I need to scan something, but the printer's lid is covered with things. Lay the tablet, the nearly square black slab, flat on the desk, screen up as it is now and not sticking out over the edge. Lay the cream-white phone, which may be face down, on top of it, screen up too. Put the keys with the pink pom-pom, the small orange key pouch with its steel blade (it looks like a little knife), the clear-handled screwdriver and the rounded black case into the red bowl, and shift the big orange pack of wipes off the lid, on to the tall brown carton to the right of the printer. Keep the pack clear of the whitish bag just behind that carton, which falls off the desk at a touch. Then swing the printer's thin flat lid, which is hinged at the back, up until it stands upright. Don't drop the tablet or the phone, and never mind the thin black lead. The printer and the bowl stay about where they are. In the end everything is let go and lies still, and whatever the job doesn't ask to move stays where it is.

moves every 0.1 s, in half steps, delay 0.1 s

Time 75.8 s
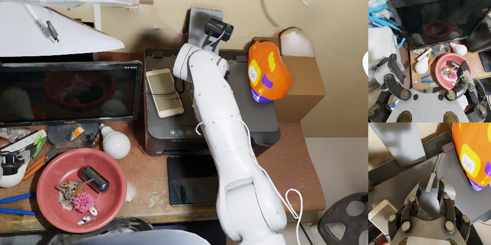C562 R554702398533576557592489462040e559663289 L435684325505556583600500494121e399697220

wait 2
R504514502
R507524505
R505530504
R502524501
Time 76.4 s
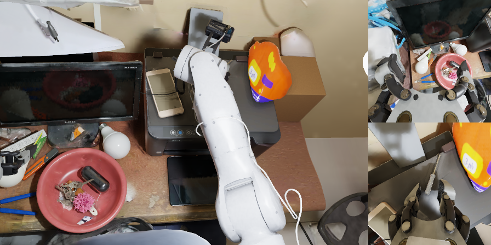C562 R555705399533575557591489461040e559664288 L435684325505556583600500494121e399697220

R500518500
R501514503
R501514503
R499512502
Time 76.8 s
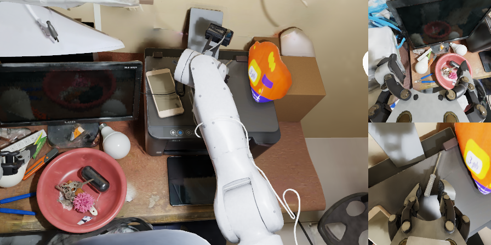C562 R556708399533576556591489461040e558664288 L435684325505556583600500494121e399697220

R497510501
R496512498
R498508499
R498504499498500499461e489498500
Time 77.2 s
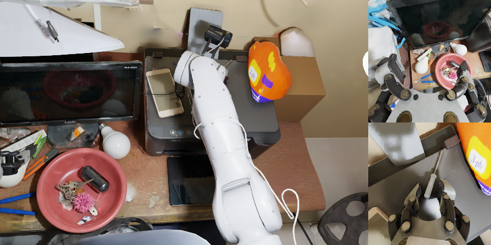C562 R555710399533576556591489461040e557664288 L435684325505556583600500494121e399697220

R500502500498500499461
R492504499499500502474
R494504498499500502488
R496504498499500502488
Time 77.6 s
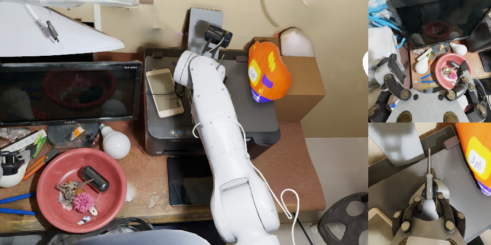C562 R556710399534576556591489461013e557664288 L435684325505556583600500494121e399697220

R498504499499498502488
hold
hold
hold
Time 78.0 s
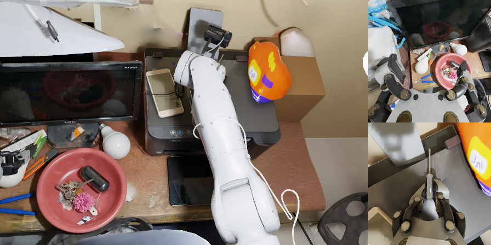C562 R555710399533576557592489461013e558666288 L435684325505556583600500494121e399697220

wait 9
R500470478498498499490
R502440460498494499490
R491434459505484498490
R477452456505474498490
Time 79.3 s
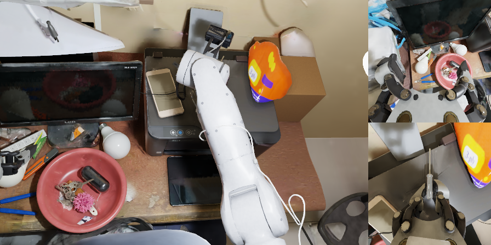C562 R554702392529577557594490466013e566671286 L435684325505556583600500494121e399697220

R462474451503466497490
R456484451503464497490
R472494469503478499490
R472492469503478499490
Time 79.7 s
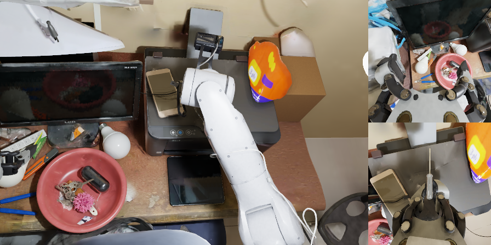C562 R546698383517576562599489487013e575678283 L435684325505556583600500494121e399697220

R457488458500468500490
R469490470502478501490
R474490469503478499490e534500491
R460490457503470499490e544498488
